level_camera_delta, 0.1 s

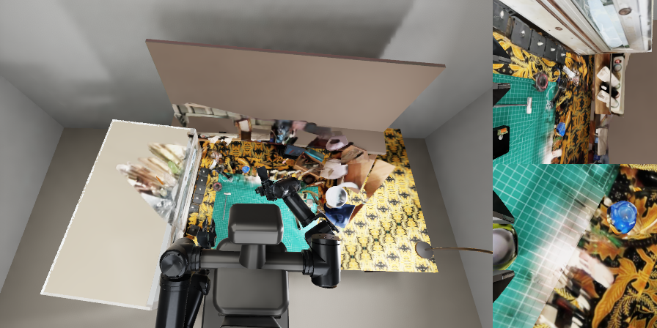R 107 1374 461, -13 93 34, 94 0 34, 49. L -171 1263 249, 3 37 93, 100 0 -3, 20. Camera 1405, 1 91 41, 100 -1 0

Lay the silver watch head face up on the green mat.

R501505502501500500458 L500500500500500500501
